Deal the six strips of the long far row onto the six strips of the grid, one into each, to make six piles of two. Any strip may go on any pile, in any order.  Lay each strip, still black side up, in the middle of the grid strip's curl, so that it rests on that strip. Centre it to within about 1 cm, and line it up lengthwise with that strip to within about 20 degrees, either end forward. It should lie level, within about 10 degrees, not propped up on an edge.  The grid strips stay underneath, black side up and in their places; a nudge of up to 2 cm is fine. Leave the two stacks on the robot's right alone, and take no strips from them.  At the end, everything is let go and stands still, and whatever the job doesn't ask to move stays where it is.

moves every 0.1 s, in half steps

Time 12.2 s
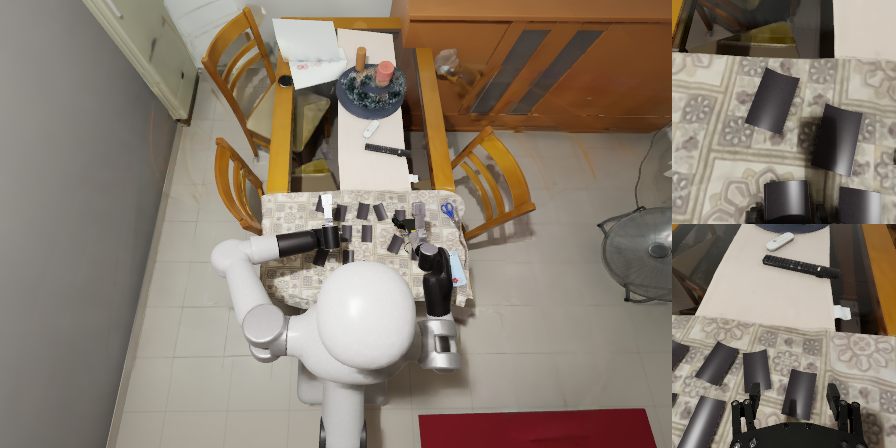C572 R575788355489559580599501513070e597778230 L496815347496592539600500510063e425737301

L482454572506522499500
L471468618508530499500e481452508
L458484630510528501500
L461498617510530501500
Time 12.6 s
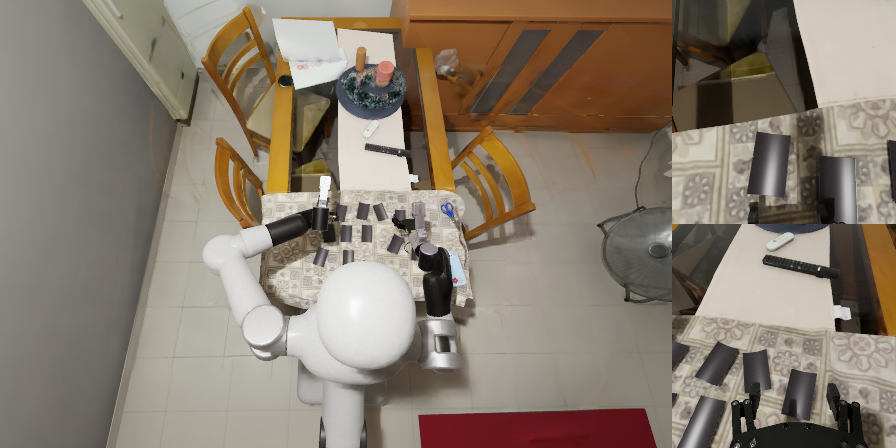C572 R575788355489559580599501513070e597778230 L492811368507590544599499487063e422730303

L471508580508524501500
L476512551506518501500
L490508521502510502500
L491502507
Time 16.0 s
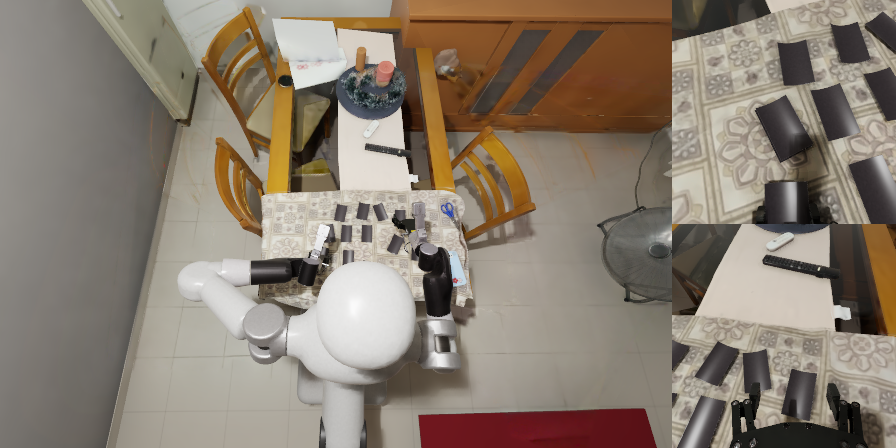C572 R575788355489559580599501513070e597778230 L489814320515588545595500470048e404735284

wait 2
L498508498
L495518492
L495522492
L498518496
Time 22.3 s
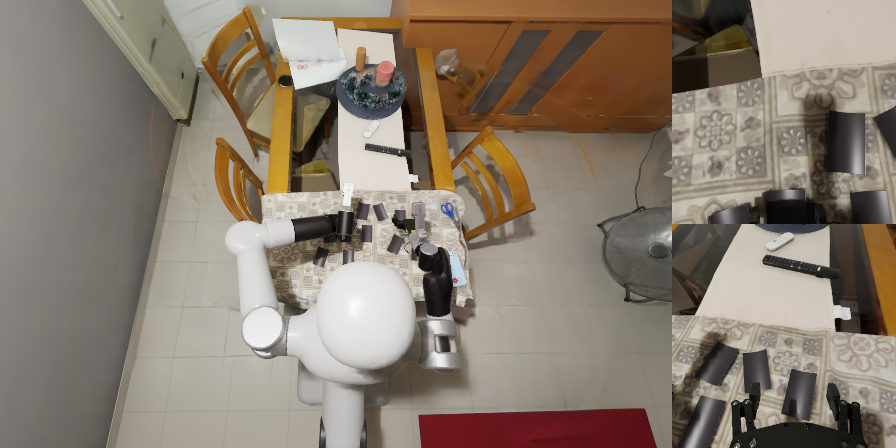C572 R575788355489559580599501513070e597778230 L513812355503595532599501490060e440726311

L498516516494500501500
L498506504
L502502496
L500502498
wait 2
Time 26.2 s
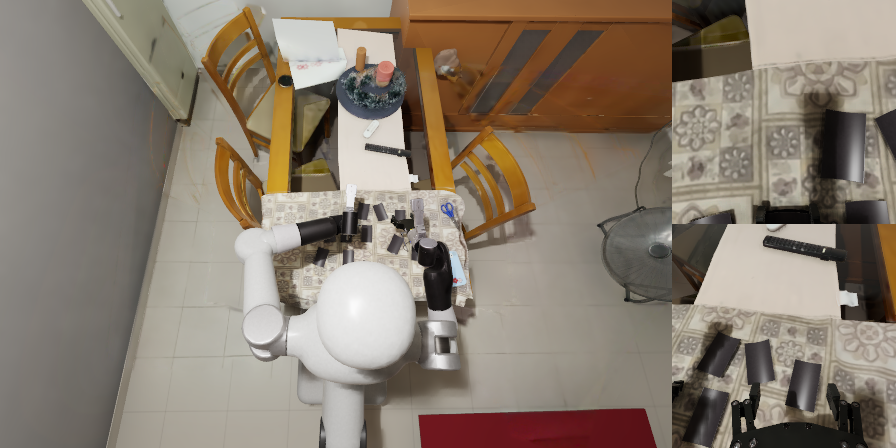C572 R573791355489568573599503513070e600776238 L517817354502595531600500493049e444736309

R513538511448498488500e627410631 L500502498498500500513
R521550510438500485500e615394648 L494478501502502500509
R531558509432502484500e586390657 L488456503
R541560509436508483500e558400642 L449440514510502499500e438484489
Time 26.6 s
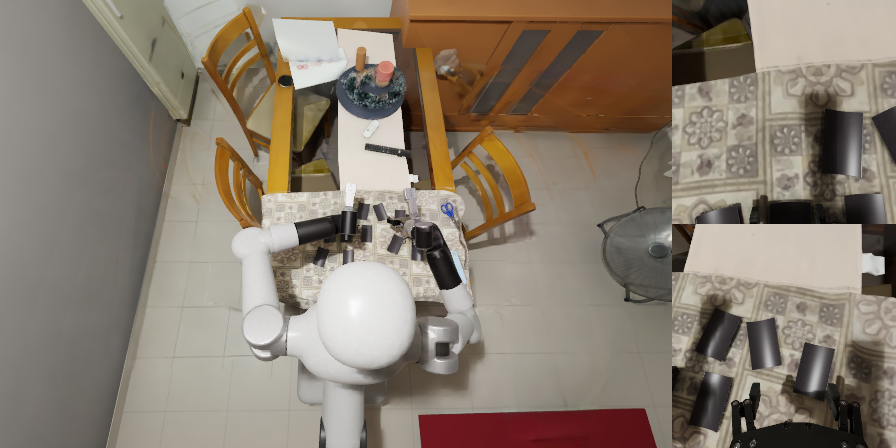C572 R571799355489585551599505514070e614766255 L515812354502595532600500492060e439734308

R546556513444514484500e532414623 L416434522516504498500e405478477
R542544519466518488500e515444577 L384448523518504498500
R529528525495518492500 L376458526520504498500
R507528511504516498500 L368470525520504498500
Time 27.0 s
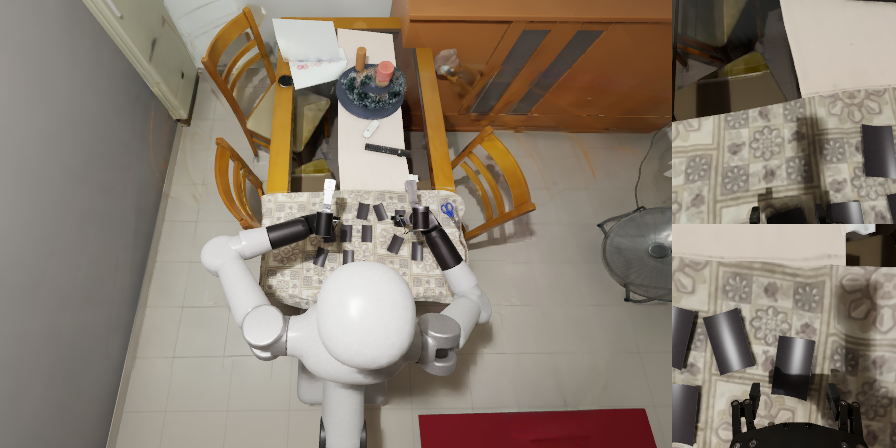C572 R578808359500594535600500501070e617757268 L494802359506589545599500488060e419729300

R498532504504516500500e506494499 L368476523520504498500
R500522504504514502500e516482502 L371478521518502500500
R511510505504510498500 L379478518516502500500
R507504505504508498500 L411482512512502499500
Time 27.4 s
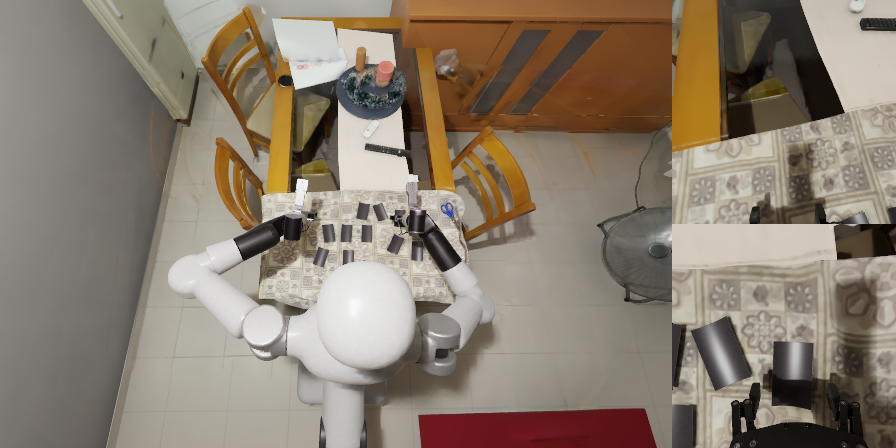C572 R578811360503592538600500492070e618756268 L470797363509583556599500484060e401723286

R502504504504506500500 L436486507508500499500
R498504500e513484505 L472492503
R498502498e513482507 L488498501
R506496501
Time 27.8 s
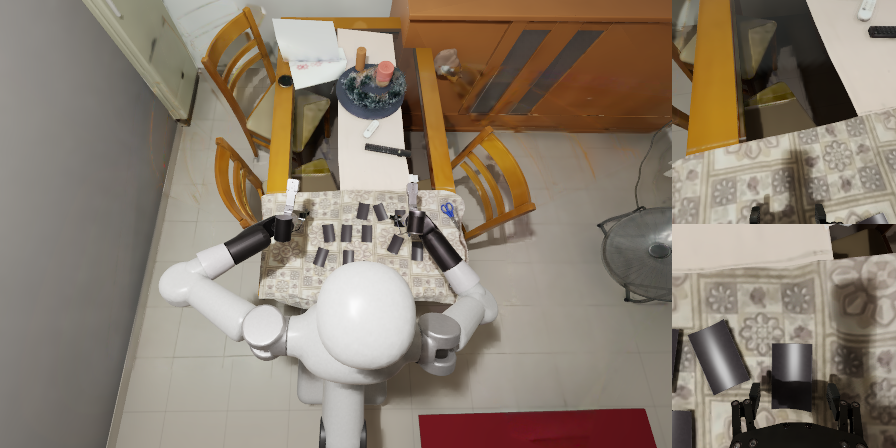C572 R578812360504592539599500490070e619754268 L465796364509581558599500485060e397721281

hold
hold
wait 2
R499514508499500490500
R500528516498500480500
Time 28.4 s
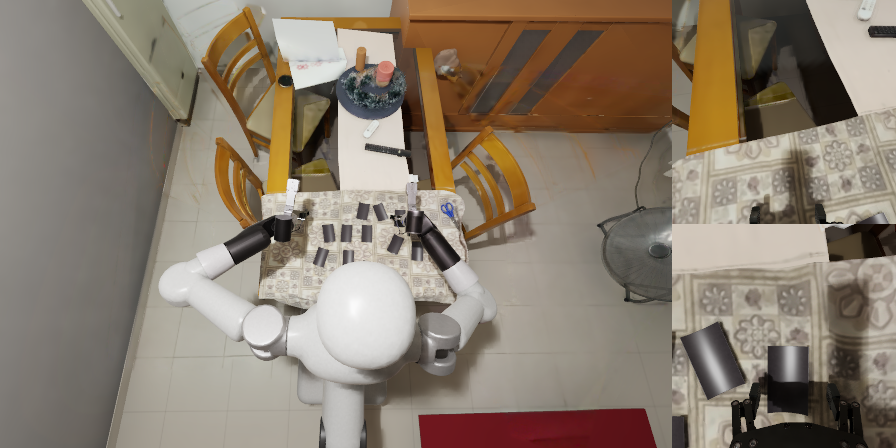C572 R579814361509592539599495489070e618754270 L465796364509581558599500484060e397721281

R494530517498500482500
R497526512499500488500e487492528
R501516508e500482520
R505504508
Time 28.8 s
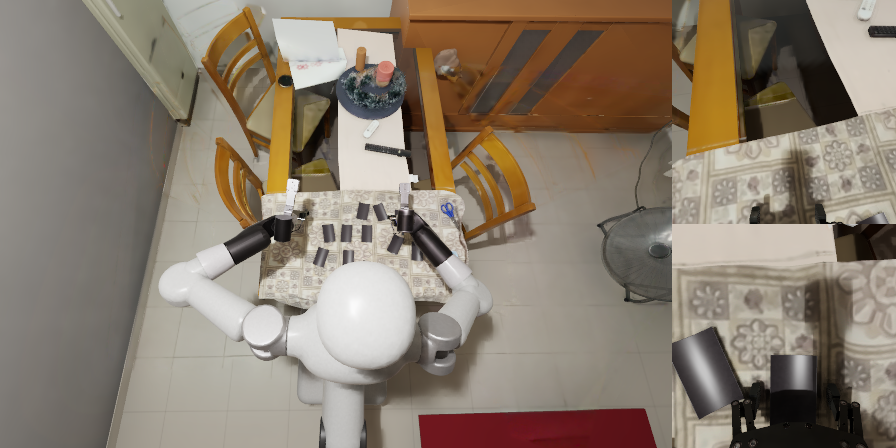C572 R578818363515591538599488490070e615754274 L465796364509581558599500484060e397721281

R505502506500500500472
R502504502500500500472
R502502500500500498481
R502502500500500500495e505490506
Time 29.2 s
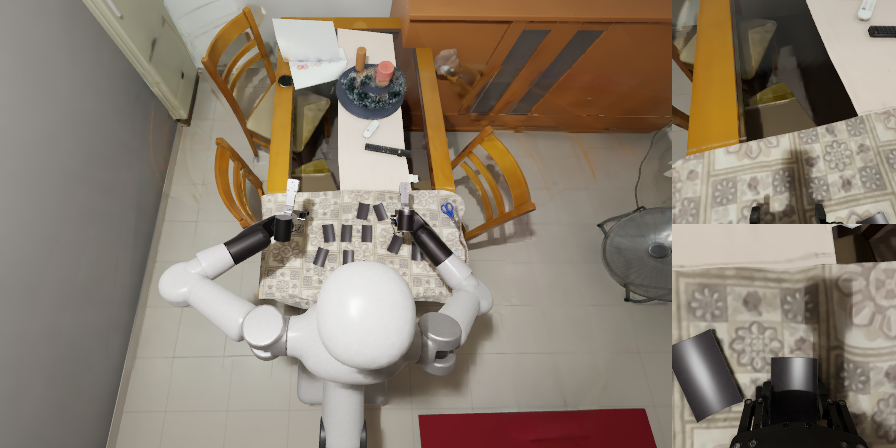C572 R578819363515591538599488490047e615754274 L465796364509581558599500484060e397721281

R502502500500500500495e505490506
R502502500500500500495
R502502500500502498505
hold
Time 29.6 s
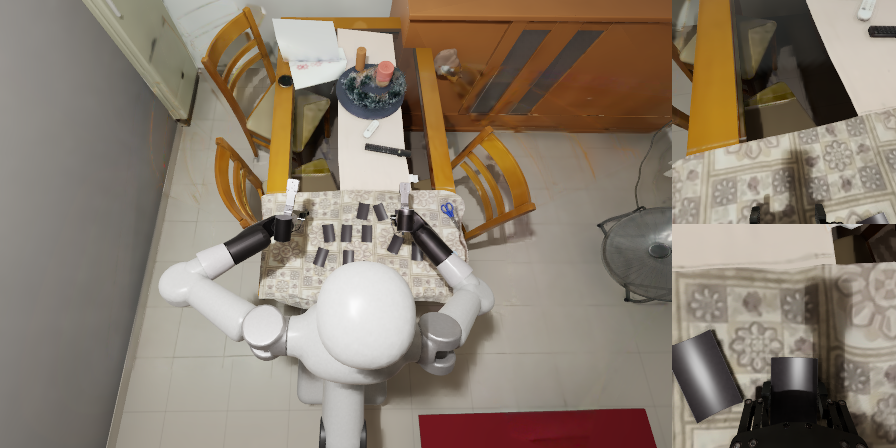C572 R578819363516591538599488490047e616753275 L465796364509581558599500484060e397721281

hold
hold
hold
R494480497498500502500
R487458493
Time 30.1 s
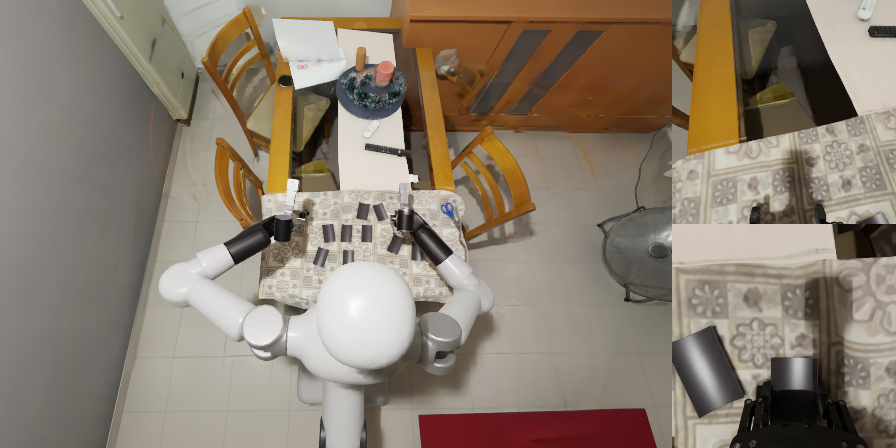C572 R578817362515592536599488489047e616752276 L465796364509581558599500484060e397721281

R444448482503498506500
R403456465505496508500e503470526
R374480452503494510500e499454544
R382492455503494506500
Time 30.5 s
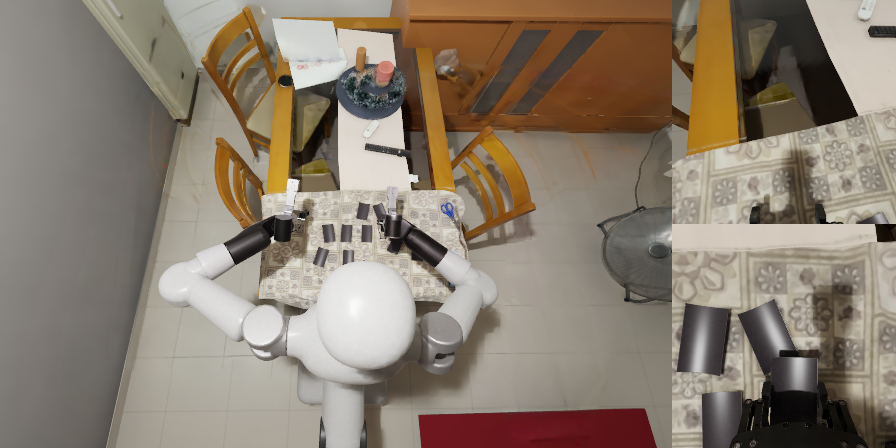C572 R559812354509592538599494490047e615748280 L465796364509581558599500484060e397721281

R391500460503494508500
R399502463503494508500
R433510473501496506500e481486526
R456512483500496504500
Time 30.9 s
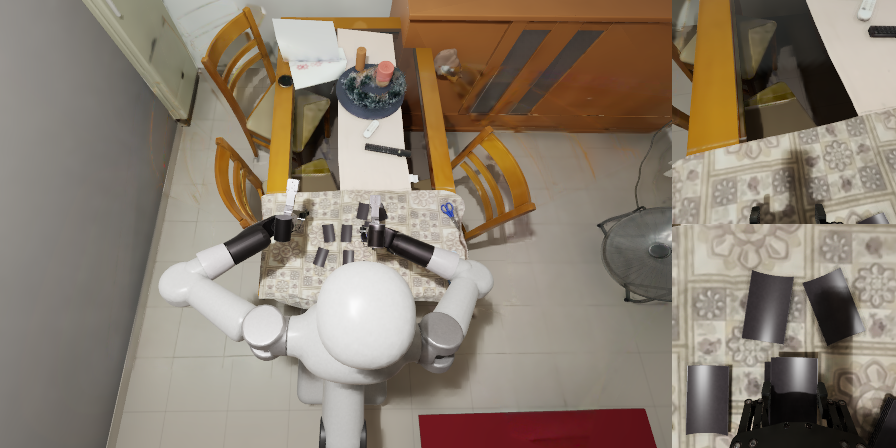C572 R542814347504592539600499493047e611745286 L465796364509581558599500484060e397721281

R483506494
R492500499
R498500500
hold
R499508494
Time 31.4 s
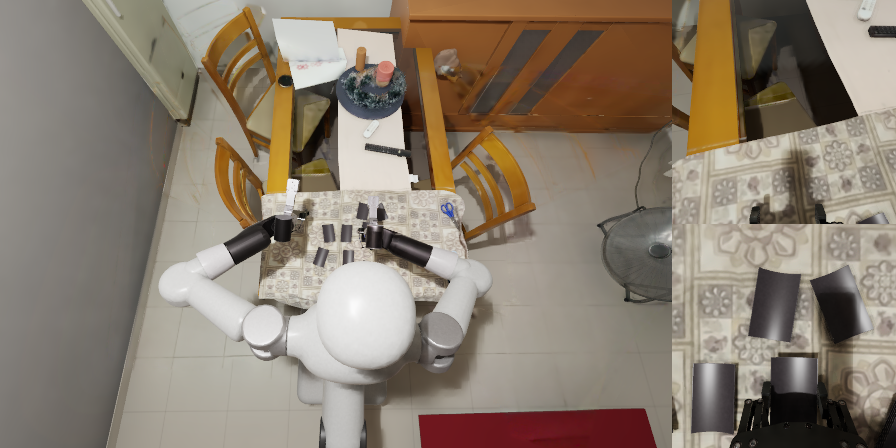C572 R540814347503592539600500493047e610745287 L465796364509581558599500484060e397721281

R499518490
R499520492
R502518496e503478512
R500508498500500500517e504468518
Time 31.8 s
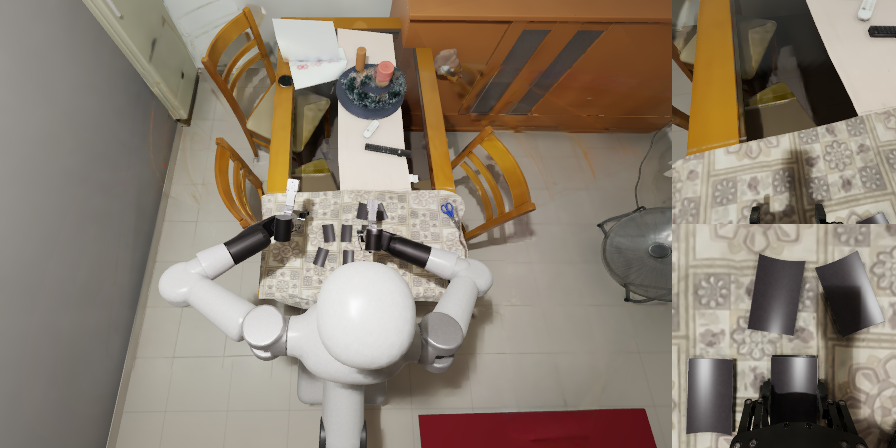C572 R540818345502592538600500493049e610744287 L465796364509581558599500484060e397721281

R505494506502500500517
R507472511502494500513
R512454515504486500500
R539454556508476501500e538446498
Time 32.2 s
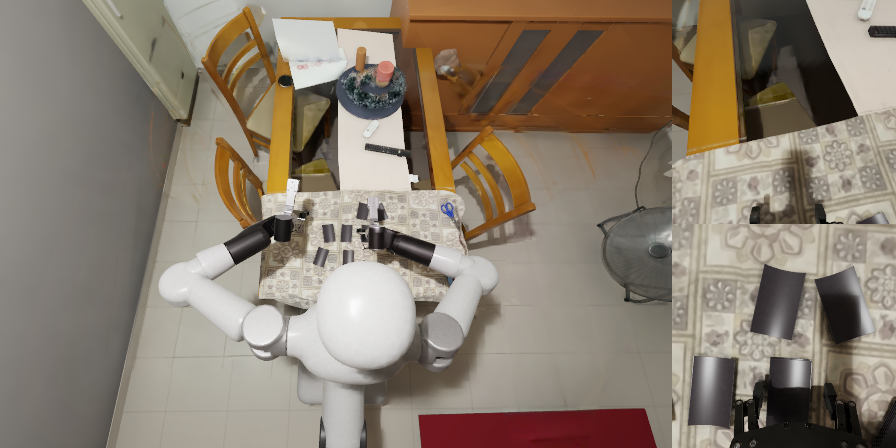C572 R541813348498592540600501502064e613739288 L465796364509581558599500484060e397721281

R566468589508470501500e545442491
R583486597510470499500
R574500584510470499500
R555512556506476499500
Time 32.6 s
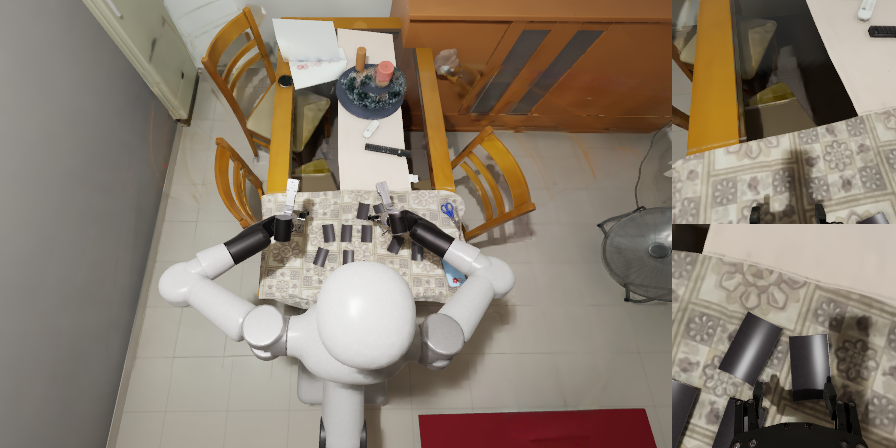C572 R553811365488589544597501526064e620731286 L465796364509581558599500484060e397721281

R536514536504482500500
R516508516502492500500
R509502505
hold
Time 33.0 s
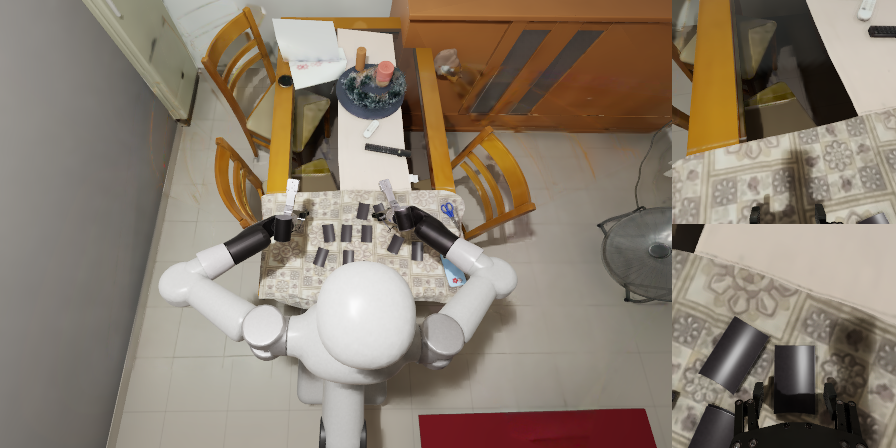C572 R556813368485588544595500531064e620731286 L465796364509581558599500484060e397721281

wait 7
R499512508
R498526514
R495532513
R493532509
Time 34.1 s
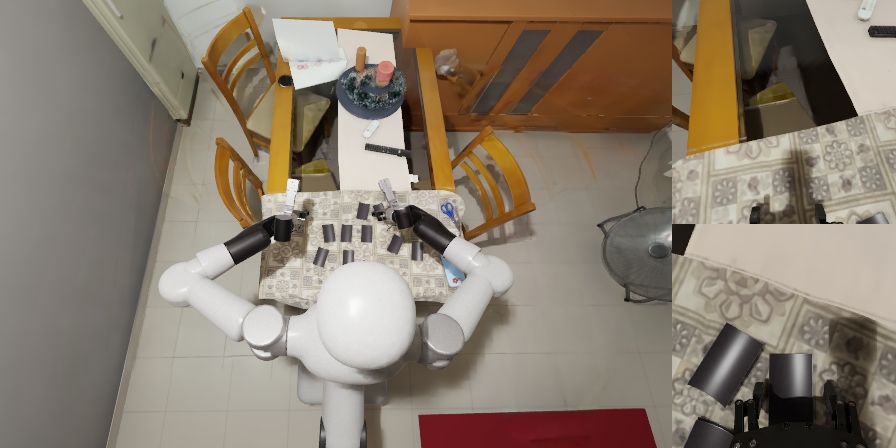C572 R557817371485588545595500531064e618732287 L465796364509581558599500484060e397721281

R495520507
R494512503
R496508500500500500478
R498508498500498500478
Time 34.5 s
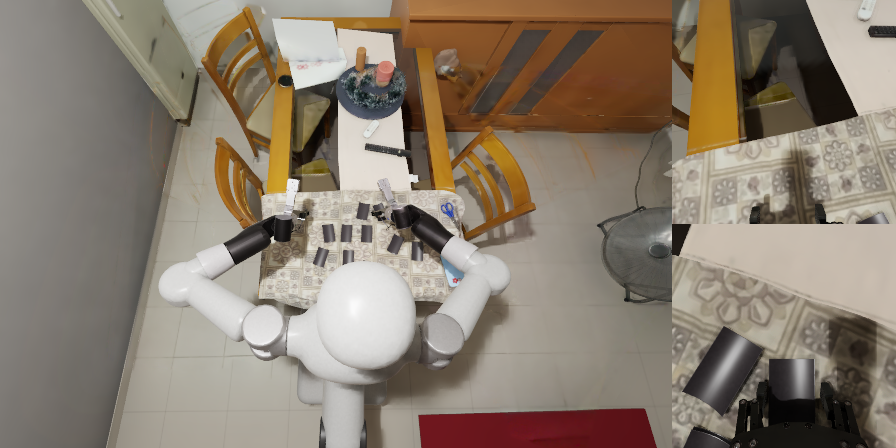C572 R556819372485588545595500531052e617733288 L465796364509581558599500484060e397721281

R500504498500498500486
R500502498500500500495
R497482488500502500495
R494462479498506500495
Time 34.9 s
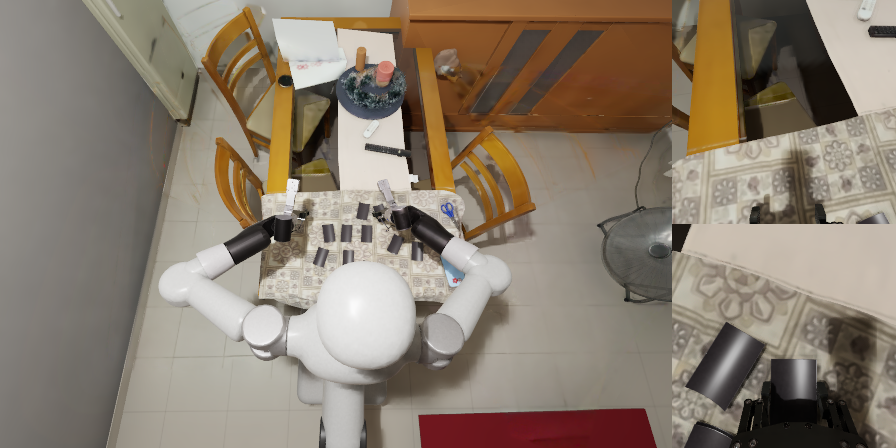C572 R556817370486589544596500530048e618733287 L465796364509581558599500484060e397721281

R483454442500512500505
R474456408502516500500
R464478377500520502500e525530457
R464492373500524502500e514540462
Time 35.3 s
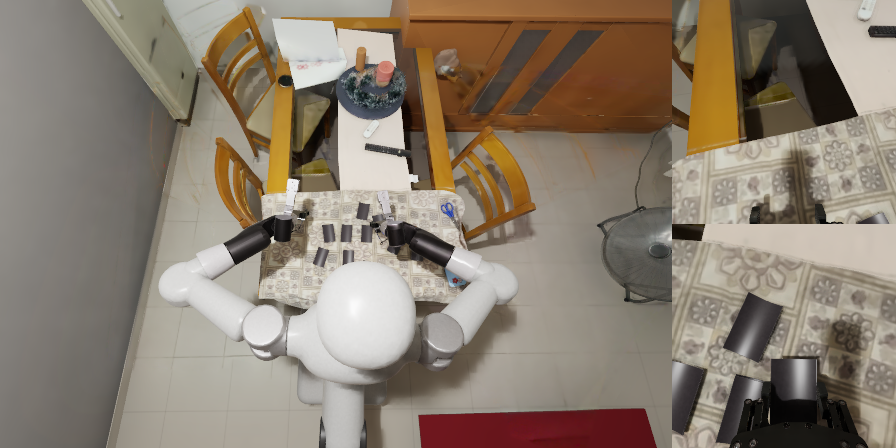C572 R552810352494588548599499515048e622734282 L465796364509581558599500484060e397721281

R458506362496524502500
R459506366498524502500
R457508366498524502500
R456512364496524502500
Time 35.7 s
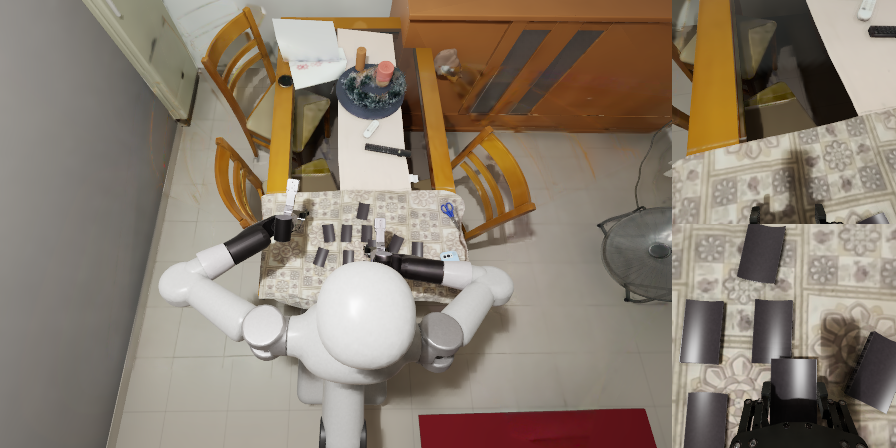C572 R544812323502589545600501493048e619736283 L465796364509581558599500484060e397721281

R466502393502518500500
R476494416506516495500e365372626
R484498445506510495500e384422581
R485502474506504495500
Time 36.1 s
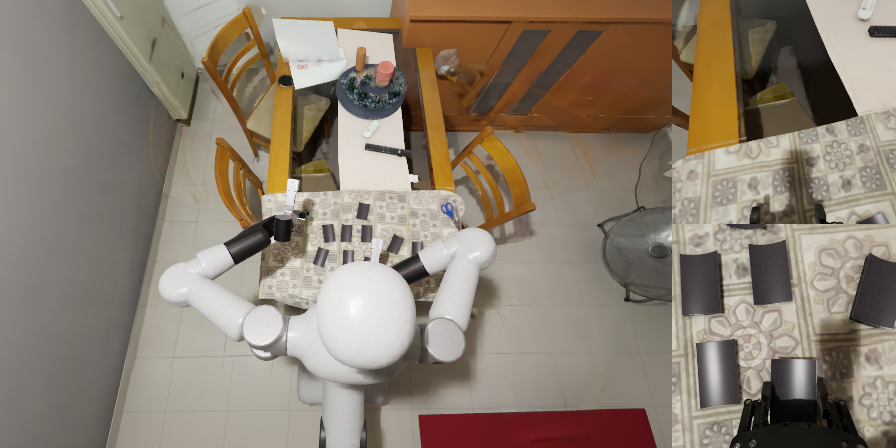C572 R540813307509588546598500480048e600718303 L465796364509581558599500484060e397721281

R490506485
R493502495
hold
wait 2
R498508498
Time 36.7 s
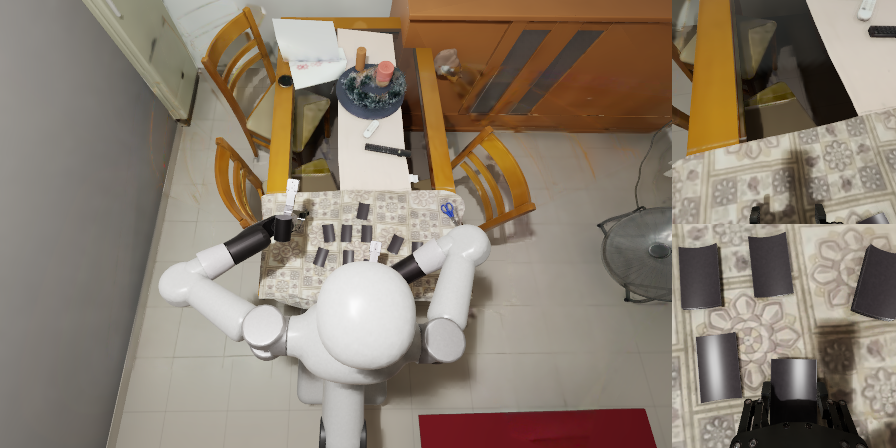C572 R539814306510588546598500480048e596718304 L465796364509581558599500484060e397721281

R498518496
R498520496
R500518496e489500505
R498508498500498502518e489492505
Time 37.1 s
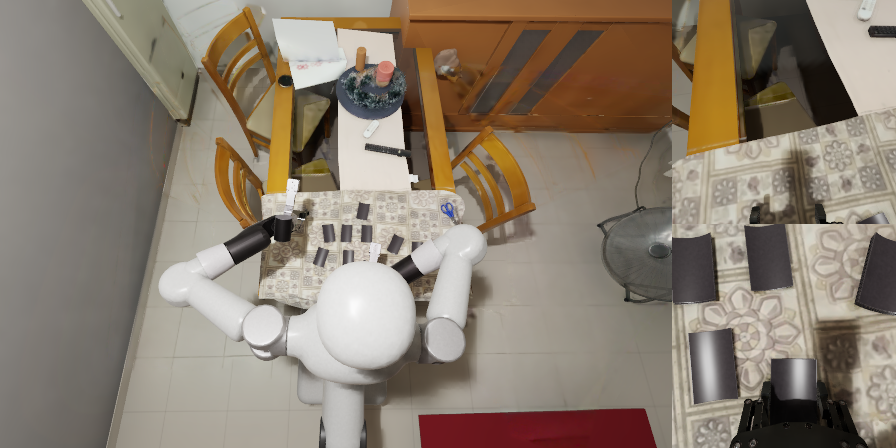C572 R539817305510588546598500480050e594719305 L465796364509581558599500484060e397721281

R498498502500498500518
R499478512502500500513
R496464521
R495462563
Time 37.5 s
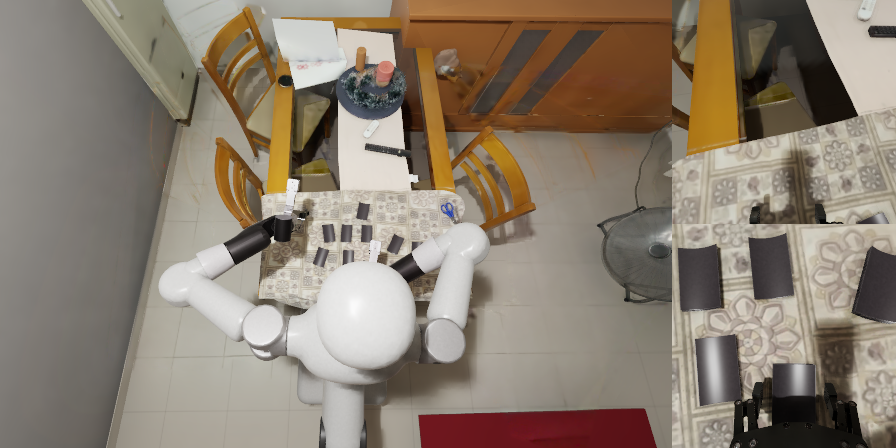C572 R539813308510588546598499481064e595716305 L465796364509581558599500484060e397721281

R493468599504500502500
R494478627508504501500
R495488629508504501500
R495496631508502501500e513522492
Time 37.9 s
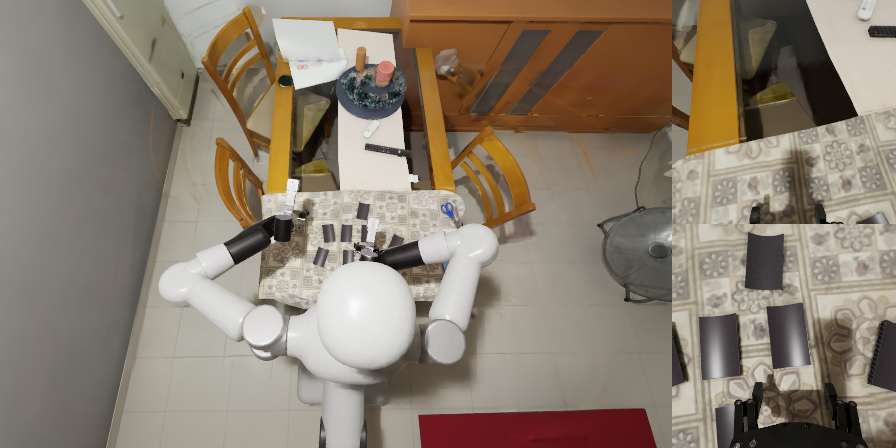C572 R538810332510587549598500481064e599713303 L465796364509581558599500484060e397721281

R495498631508502499500e508536495
R498508621506504499500
R493508619506504501500
R492508604506502499500e480538504
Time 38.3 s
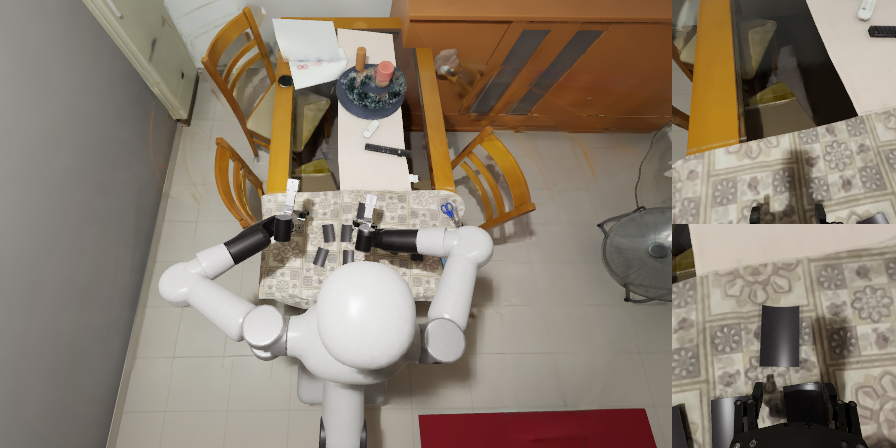C572 R537810357511584553598500480064e597718304 L465796364509581558599500484060e397721281

R492506589e484546500
R496516555500502502500
R496514537
R496510517
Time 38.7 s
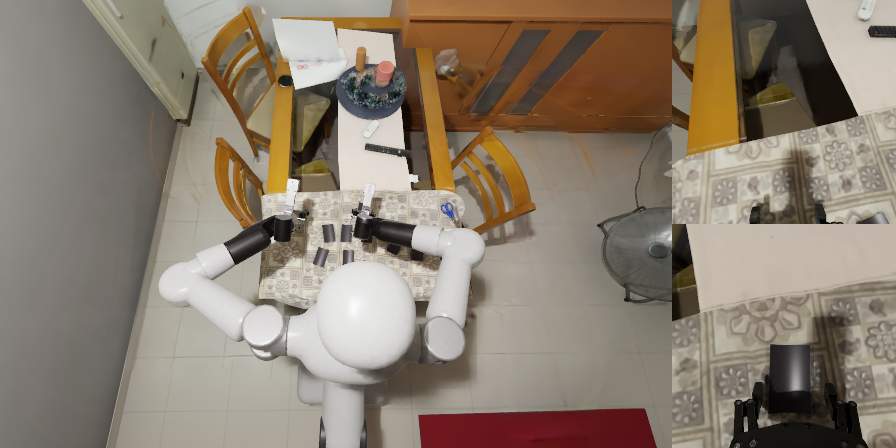C572 R537813368512583554598500479064e595723304 L465796364509581558599500484060e397721281

R494502505e498514498
R496500500e502512498
hold
hold
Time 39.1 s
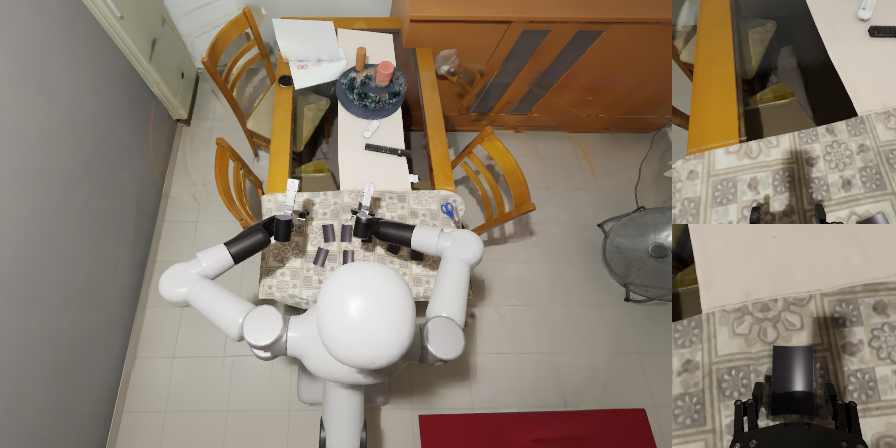C572 R536813368512583554598500479064e595725304 L465796364509581558599500484060e397721281

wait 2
R501514510
R504526518
R504530516
R503528512e493532495
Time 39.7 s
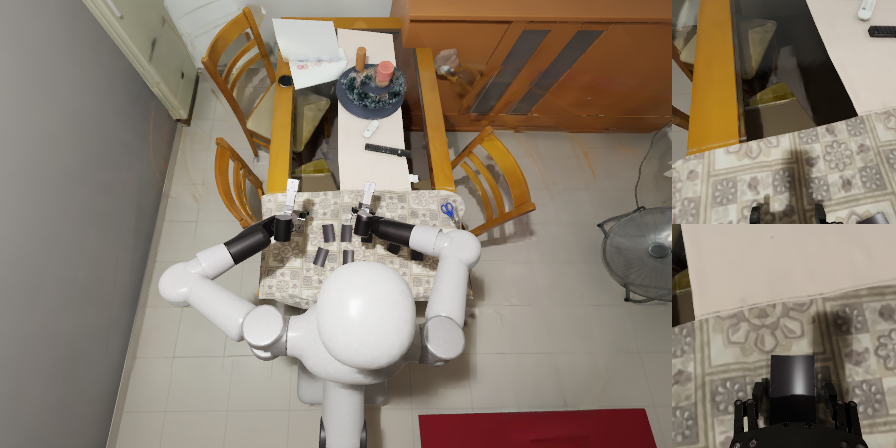C572 R537817372511583555598500479064e594727303 L465796364509581558599500484060e397721281

R501518508e497530492
R500512500
R500506502502502500477
R500504500502500500477
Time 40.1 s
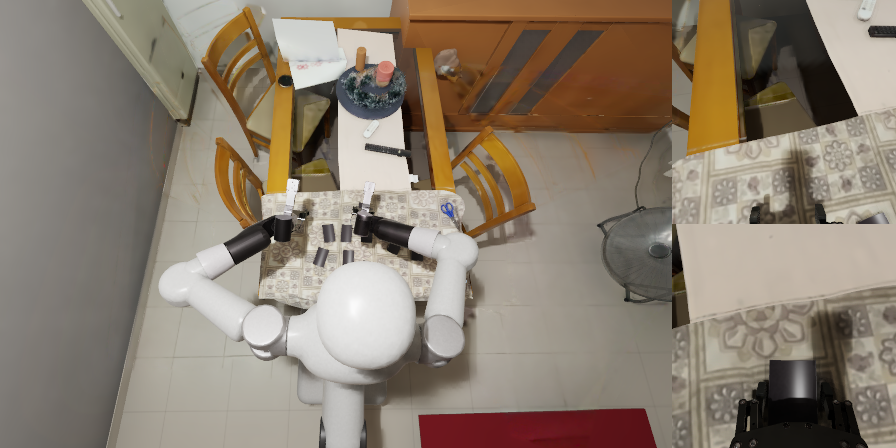C572 R537819373512583555598501478053e593731303 L465796364509581558599500484060e397721281

R498502498500500498485
R498500498500500498494
R495478489500498500494e511502495
R492458479500496500494e521492494
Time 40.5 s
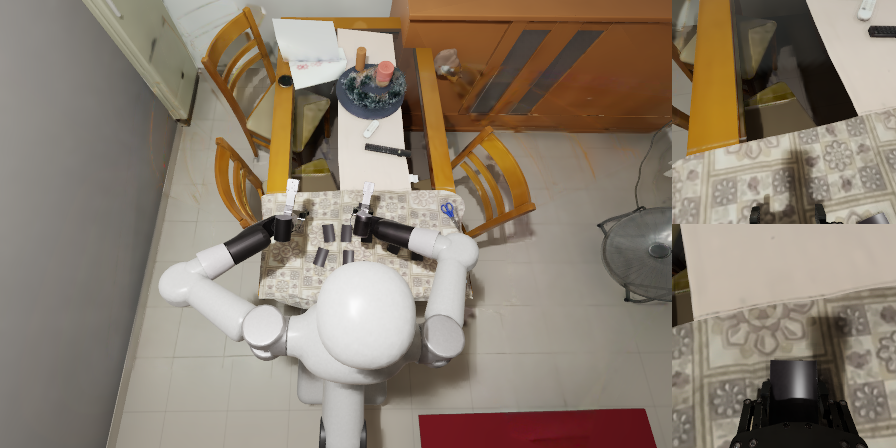C572 R537816371512583555598500479049e594731302 L465796364509581558599500484060e397721281

R479456438500496502504
R465460401500494500500
R454478376498490500500
R453492370500488500500
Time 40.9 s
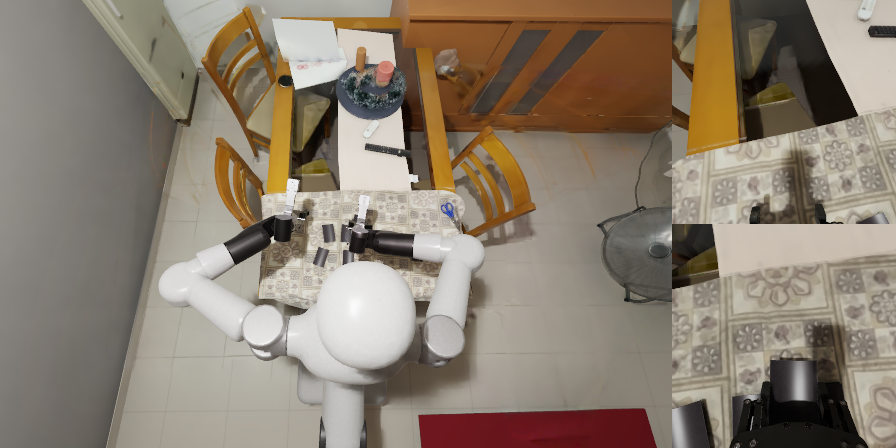C572 R530810352510583556599500483049e597729302 L465796364509581558599500484060e397721281

R455506366500488500500
R452512364498488500500
R457506386500488498490e424436537
R463500406502488498490e415444532
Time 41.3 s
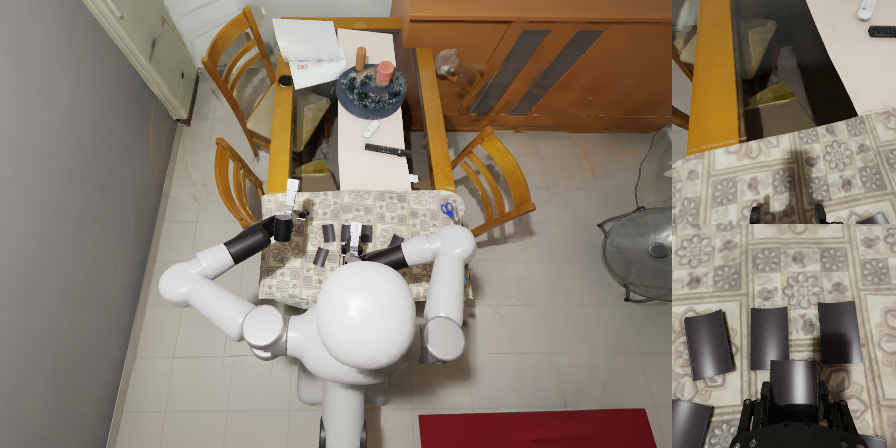C572 R522812326506583555599500488049e588723306 L465796364509581558599500484060e397721281

R472506435502490498504
R483512460502490498500
R494510481500496500490
R499504490
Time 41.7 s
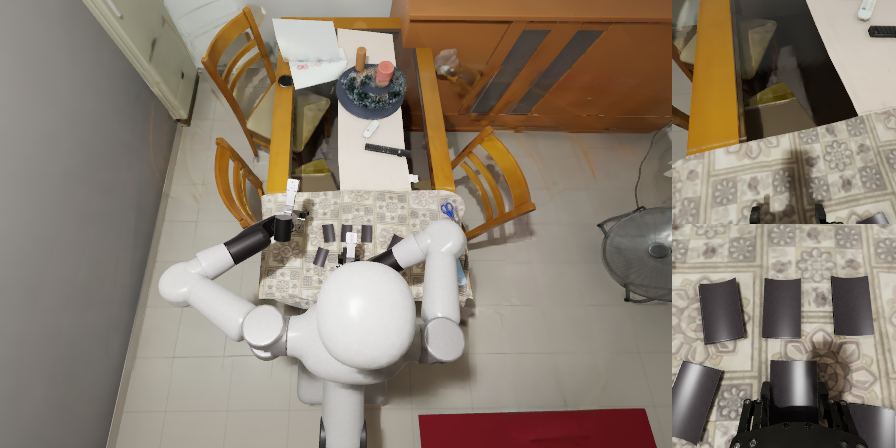C572 R519813319504583556600500493049e580721308 L465796364509581558599500484060e397721281

R500500496500500500504e494494503
hold
R498500500500498500490
hold
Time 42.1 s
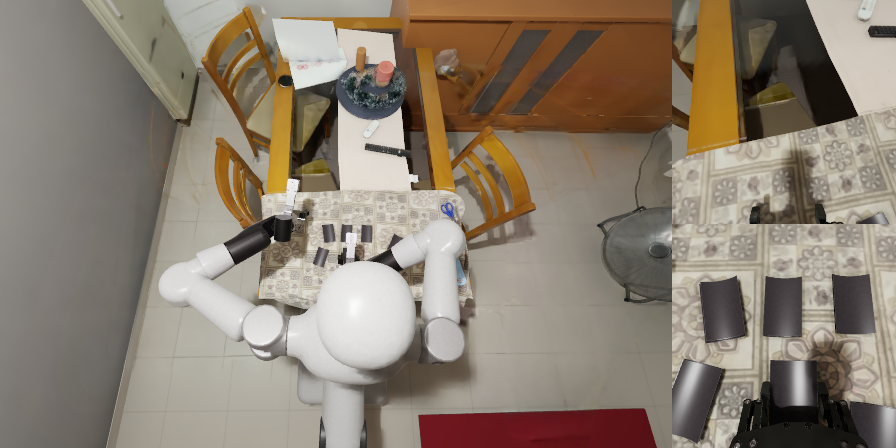C572 R518814319504583556600500493049e580720308 L465796364509581558599500484060e397721281

R502500500500500500504
hold
R500500500500500500490
hold
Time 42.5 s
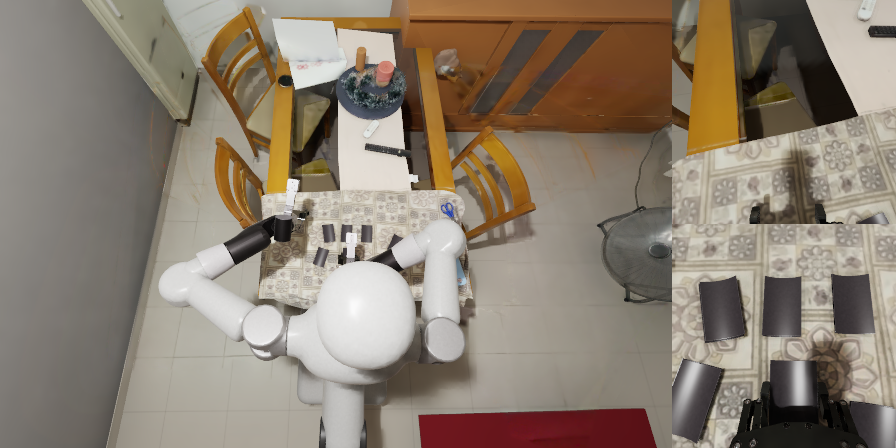C572 R519814319504583556600500493049e580720308 L465796364509581558599500484060e397721281

R500508498500500500504
R500518496
R499522494500500500490
R500520496e486504502
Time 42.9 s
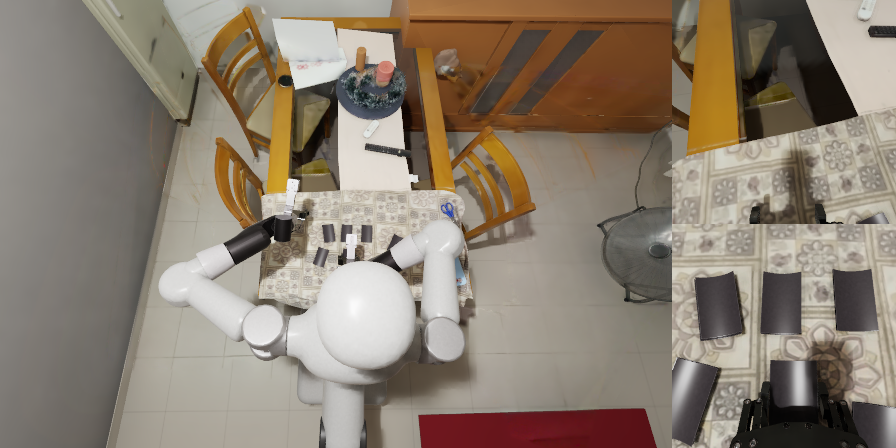C572 R519817318504583556600500493049e579721308 L465796364509581558599500484060e397721281

R498508498500500500514e488496501
R498498502500500498514
R507476505500500500511
R513454509
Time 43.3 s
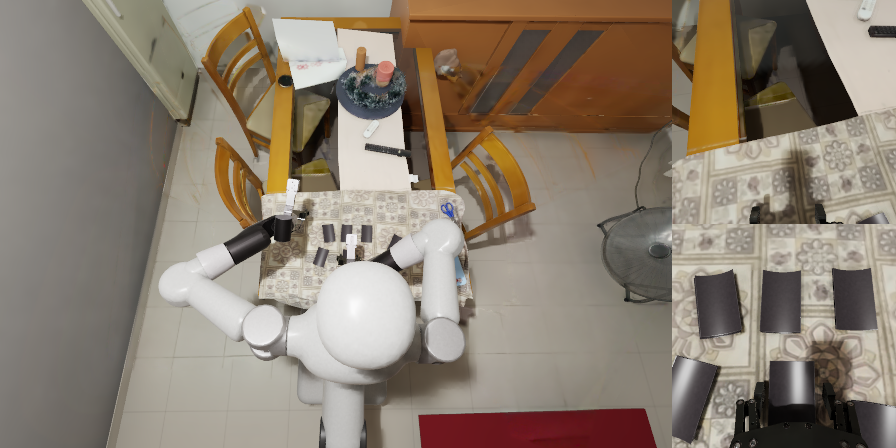C572 R519814318504583555600500493062e581719308 L465796364509581558599500484060e397721281

R552442530502498500500
R582438551
R612448566504500500500
R619460569504498500500
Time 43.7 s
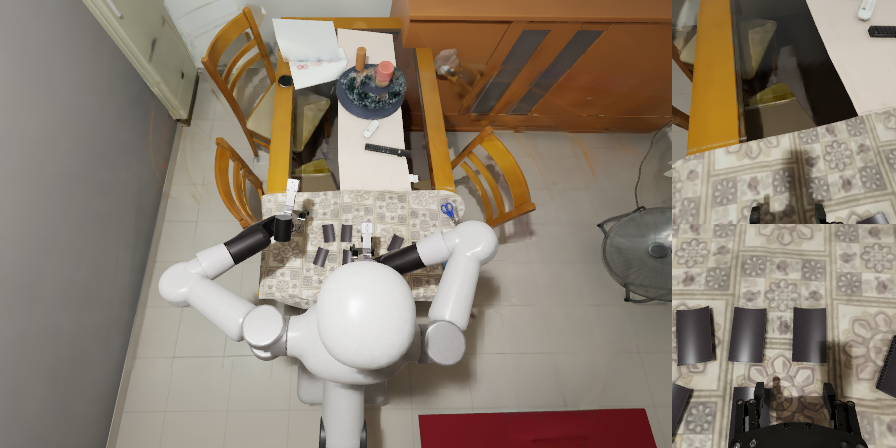C572 R535804328502583556600500497062e600708302 L465796364509581558599500484060e397721281

R626472568504500500500
R625472570504500502500e634488404
R626476568502500500500e627506391
R628480568502502502500
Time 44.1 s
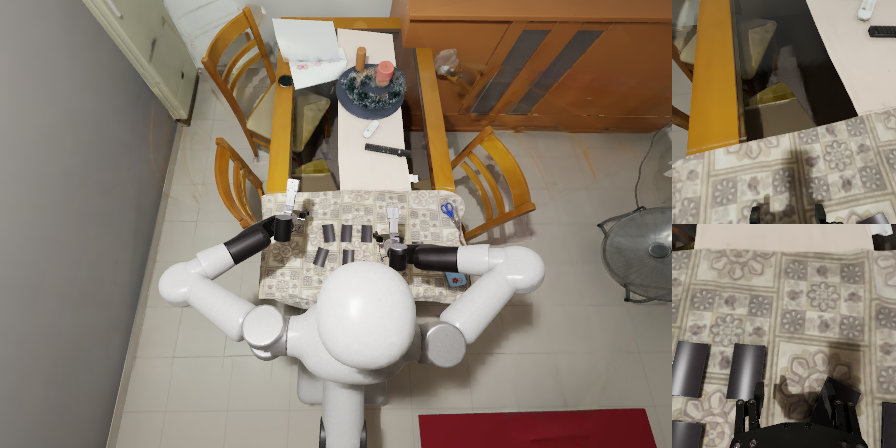C572 R559800341499582557600500501062e624704285 L465796364509581558599500484060e397721281

R620478565
R618476563504502500500
R588478548e543520433
R564482533e531526450
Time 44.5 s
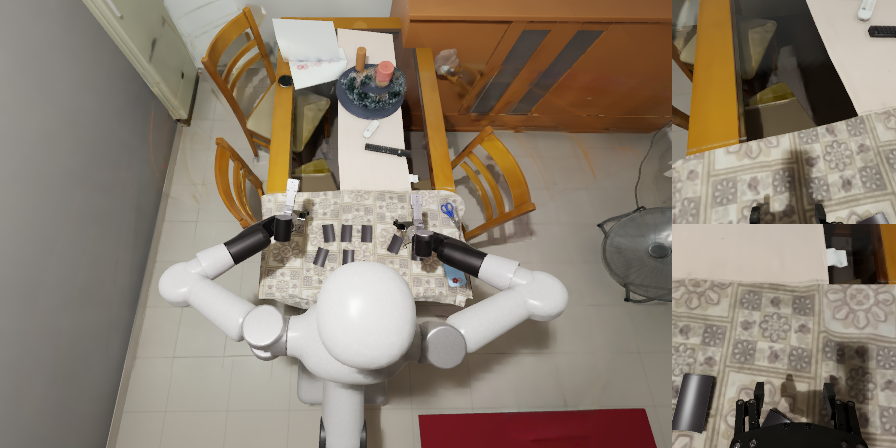C572 R578795352499581559600500502062e634704271 L465796364509581558599500484060e397721281

R530496513
R511500505
hold
hold
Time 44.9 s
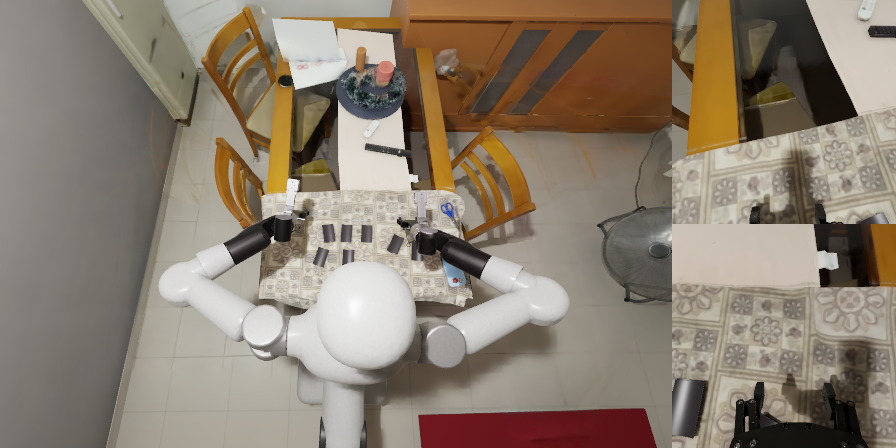C572 R581795353500581559600500501062e636705268 L465796364509581558599500484060e397721281

hold
hold
hold
hold
